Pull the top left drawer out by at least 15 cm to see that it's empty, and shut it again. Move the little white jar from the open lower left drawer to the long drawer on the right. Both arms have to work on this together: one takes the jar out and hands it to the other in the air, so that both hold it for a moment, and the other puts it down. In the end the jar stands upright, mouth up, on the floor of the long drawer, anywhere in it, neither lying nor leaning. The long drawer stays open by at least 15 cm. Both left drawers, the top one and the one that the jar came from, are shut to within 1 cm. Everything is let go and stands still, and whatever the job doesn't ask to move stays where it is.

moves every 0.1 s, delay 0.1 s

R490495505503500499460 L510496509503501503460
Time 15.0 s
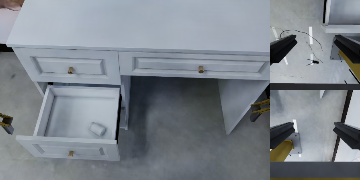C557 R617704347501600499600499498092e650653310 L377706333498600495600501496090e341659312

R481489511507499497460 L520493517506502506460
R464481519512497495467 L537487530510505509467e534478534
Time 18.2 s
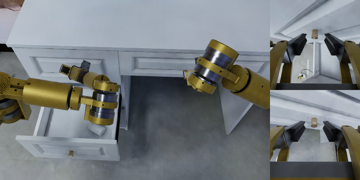C557 R560681386524573564595470497047e600634327 L437691391454566560581558498047e414629330

R501504503500500499460 L497503502500500500460
R501502501500500499460 L499501500500500500460
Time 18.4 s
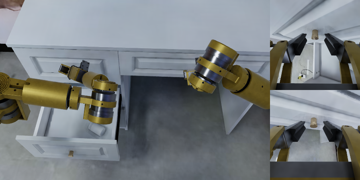C557 R561683388525573564595470497041e600635327 L436693392454566560581558498042e413629331

R500501500500500500466 L500500500500500500464
R500500500500500500484 L500500500500500500483
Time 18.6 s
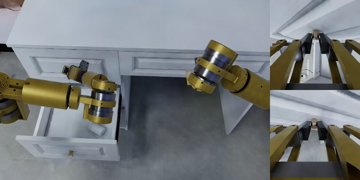C557 R560683388525573564595470498017e600635327 L435693392454566559581558499018e413629331

R500500499500500500484 L500500500500500500483
R500500499500500500484 L500500500500500500483
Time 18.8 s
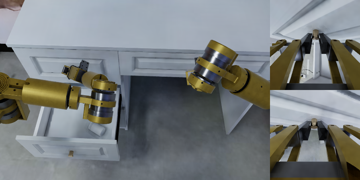C557 R560683388525573564595470498017e600635327 L435693392454566559581558499018e413629331

R500500494 L500500494
R500501489 L501500489
R500500478 L500501476
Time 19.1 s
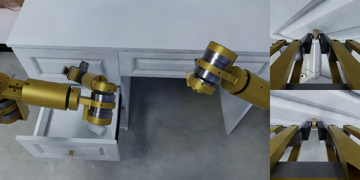C557 R560683387525573564595470497017e600635326 L435693391454566560581558499018e413630331

R500500468 L500500466
R499500461 L500501459
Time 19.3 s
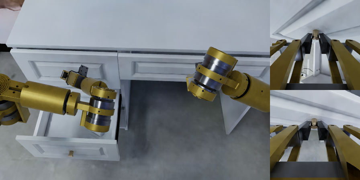C557 R560683381525573564595470497017e599636326 L435693385454565560581559499018e413631330

R499500458e490497499 L501501455
R499500457e488495499 L501501453
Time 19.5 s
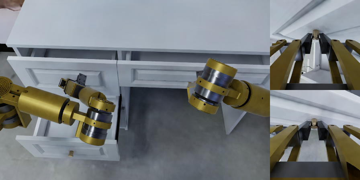C557 R560683375525573564595470497017e598637326 L435693378454565560581559499018e413633330

R499499458 L502502453
R499500457 L502502457e513503494
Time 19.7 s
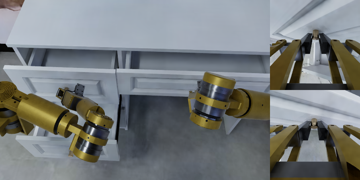C557 R559683364524573564595470497017e595636326 L434693366454565560581558499018e415637328

R498500456 L502502460e514498495
R498501459e481472500 L501499474
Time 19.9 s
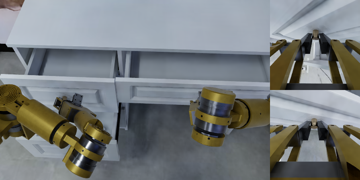C557 R559683354524573564596471497017e590635325 L434693357454566559581558499018e417638327

R499498465 L502500482
R500498476 L501500491e505488501
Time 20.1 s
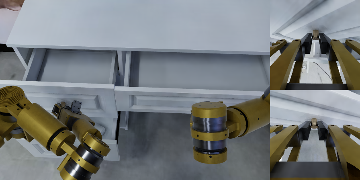C557 R559683348524573564596471497017e587631325 L434693352454566560581558499018e419637326

R500500500500500500490 L500500500
R500500500500500500490 L500500500
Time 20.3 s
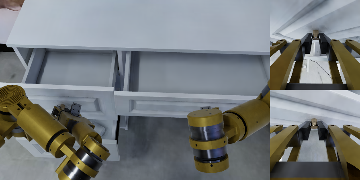C557 R559683344524573564596471496017e585629325 L434693351454566559581558499018e420636326

R507499504501503500490 L500502496
R504498507 L501501498
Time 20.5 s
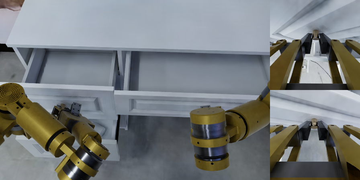C557 R559683345524573564596471497017e586631325 L434693351454566560581558499018e420635326

R502499506 L501500500
R502499503 L500499500
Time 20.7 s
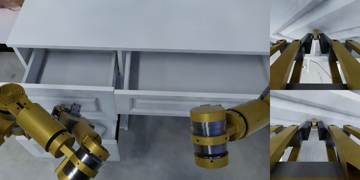C557 R559683345524573564596472497017e586630325 L434693351454565560581558499018e420635326

hold
hold
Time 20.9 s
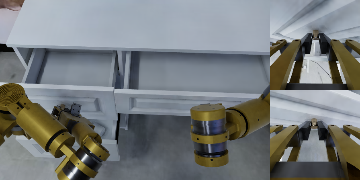C557 R559683346524573564596472497017e587630325 L434693351454565560581558499018e420635326

L500500508
L500500516
L500500531e489474510
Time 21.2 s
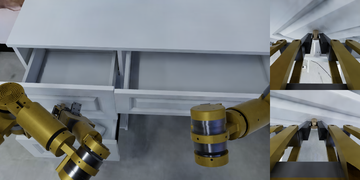C557 R559683346524573564596472497017e587630325 L434693353453566560581559499018e420633327

Re503482503 L499499544e486470511
R500500500500500501531e503478504 L499496552
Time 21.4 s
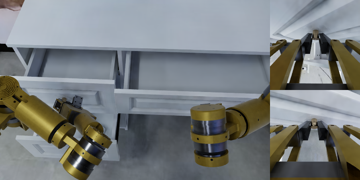C557 R559683346524573564596472497017e587630325 L434693358453565560581559499018e418630328

R502497502501501500531 L498498551
R501500500500500500527 L497499549
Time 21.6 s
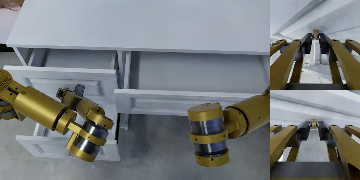C557 R559683346524573564596472496021e588626326 L434693368453565560581559498018e415625330

R500501499500500500508e501482502 L498499547
Re502476502 L498498538
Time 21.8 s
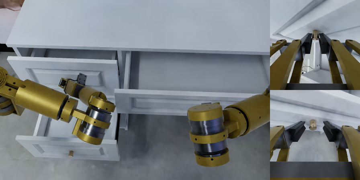C557 R559683346524573564596472495047e588625326 L435693378454566560581559498018e413623331

R501497502 L499499530
L499499519
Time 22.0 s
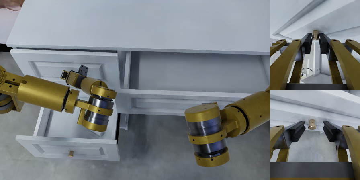C557 R560683346525573564596472495047e588621326 L435693388454566559581559498018e413622331

R500502498e501478501 L499500510
Re502473501 L500500504500499500531
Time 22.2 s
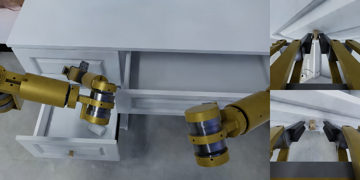C557 R560683346525573564596472495047e588620326 L435693391454566559581559498018e413621331

R502497502 L500500501500499500531
L500500500500500500527
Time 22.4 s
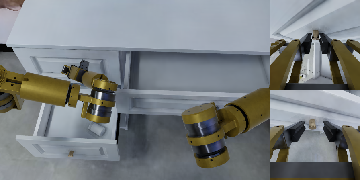C557 R560683346525573564596472495047e588616326 L435693392453566559581559499020e413621331

R500502499e501488500 L500500500500500500509
Re501488500
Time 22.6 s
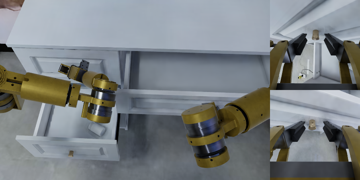C557 R560683346525573564596472495047e589615326 L435693392453566559581559499046e414621331

hold
hold
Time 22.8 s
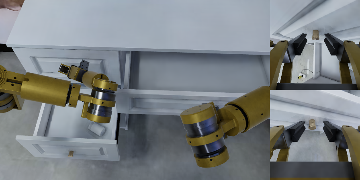C557 R560683346525573564596472495047e589614326 L435693392453566559581559499046e414621331

hold
hold
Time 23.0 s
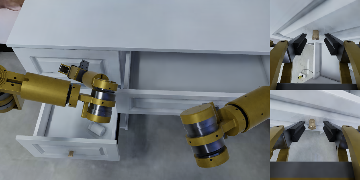C557 R560683346525573564596472495047e589613326 L435693392453566559581559499046e414621331

hold
hold
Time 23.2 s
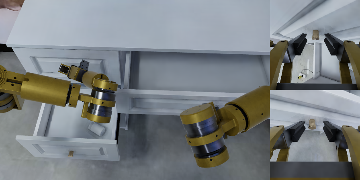C557 R560683346525573564596472495047e589613326 L435693392453566559581559499046e414621331

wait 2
L502497489499499498500
L505495478498497497500
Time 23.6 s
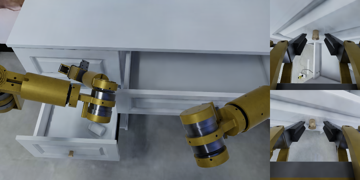C557 R560683346525573564596472495047e589613326 L435693391453566559581558499046e414621331

L510499470497491492500
L514505464496486488500
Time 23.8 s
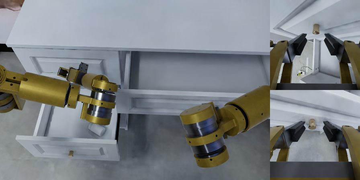C557 R560683346525573564596472495047e589613326 L436692386453569555583555502046e414621331

L515518471493480484518
L516529480491476480518
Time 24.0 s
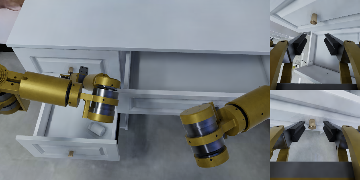C557 R560683346525573564596472495047e589613326 L438693380454573550587550508046e415621331

L515535484491474479513
L515537485491473479500
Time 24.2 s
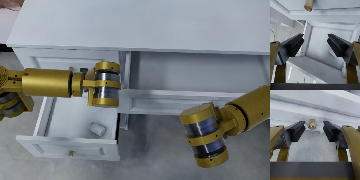C557 R560683346525573564596472495047e589613326 L442701375459585533591534524062e416623330

L514537485491473479500
L513536485491474479500
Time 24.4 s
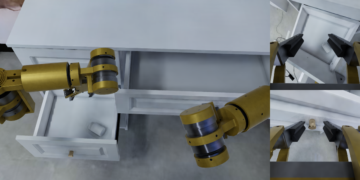C557 R560683346525573564596472495047e589613326 L446709371468593520589522540063e413626331

L512538486491474479500
L511539487491473480500
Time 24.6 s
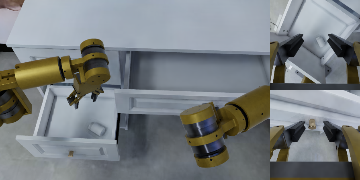C557 R560683346525573564596472495047e589613326 L448714369477597511584514552063e409628332

L510549488491474480500
L511557489491475479500
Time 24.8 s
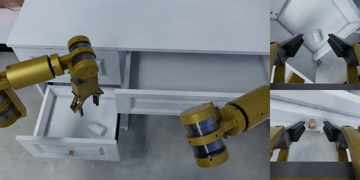C557 R560683346525573564596472495047e589613326 L453725366495600499571504571063e400636333

L505551491492480484500
L501541493494485489500e477535487
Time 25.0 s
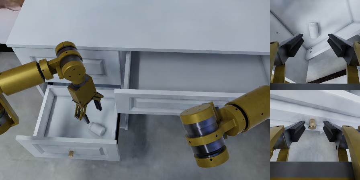C557 R560683346525573564596472495047e589613326 L455733364508600495561500580063e393643332

L501522495497492495500e490521491
L499508495498498499500
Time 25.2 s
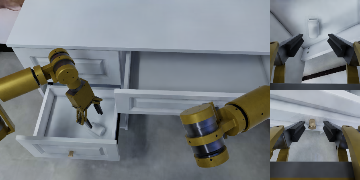C557 R560683346525573564596472495047e589613326 L456743363517598491551499586063e387650329

hold
hold
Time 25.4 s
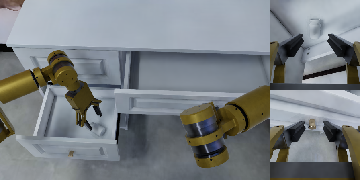C557 R560683346525573564596472495047e589613326 L456744362518598490550499587063e387652329

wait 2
L501508500
L501516499
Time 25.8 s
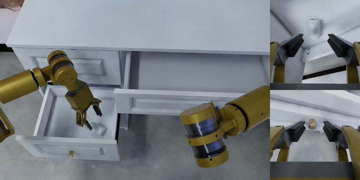C557 R560683346525573564596472495047e589613326 L456744363518598490549499587063e387652329

L502526496
L504534495
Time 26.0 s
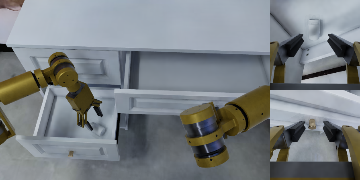C557 R560683346525573564596472495047e589613326 L456748363519598491549499587063e388654328

L504533494
L504528494
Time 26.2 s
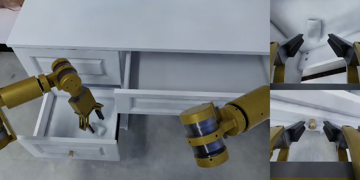C557 R560683346525573564596472495047e589613326 L457753362519598491549499587063e389656327

L503519496
L502512496
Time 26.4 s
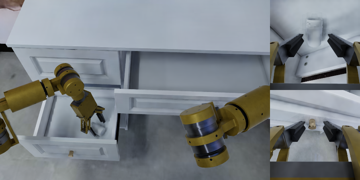C557 R560683346525573564596472495047e589613326 L458760361519598490549499587063e391658325

L501505498500501501460
L501502499500501501460
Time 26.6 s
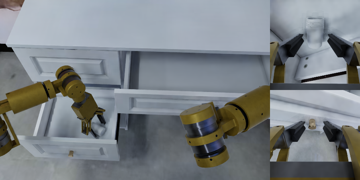C557 R560683346525573564596472495047e589613326 L458762361518598490549499587058e392659325

L501500500500500500460
L500500500500500500461
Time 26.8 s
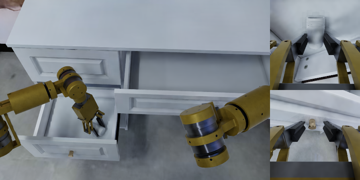C557 R560683346525573564596472495047e589613326 L458762360518598490550500587040e393659324

L500500500500500500461
L500500500500500500461
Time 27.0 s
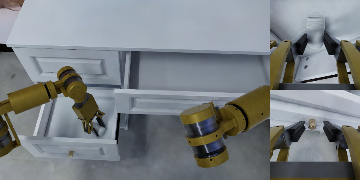C557 R560683346525573564596472495047e589613326 L458762360518598490550500587040e393659324

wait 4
L498489501
L496477502
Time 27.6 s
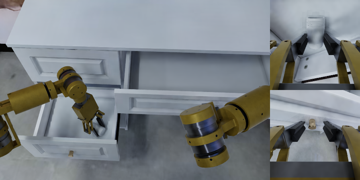C557 R560683346525573564596472495047e589613326 L458761360517598490550500587040e392659325

Re501484499 L493461505
Re501480498 L492450506
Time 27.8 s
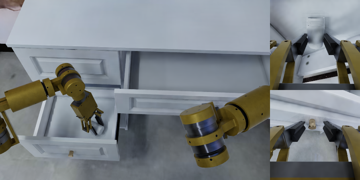C557 R560684346525573563596472495047e589612326 L457756360517598490550500586040e390657326

R501496502 L494448505502506499490
L497450502504513499490
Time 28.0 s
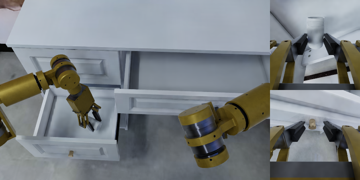C557 R560683346525573564596472495047e589609326 L455745361517598490552500585040e387653328

L501455498507521499490
Re500482498 L503458496509528498490
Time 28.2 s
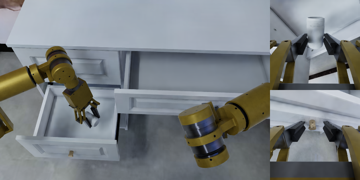C557 R560683346525573564596472495047e589608326 L455736360516598491562497578040e385649330

R497491495e496476495 L504460493509530499490
R495478493 L505460492509530499490
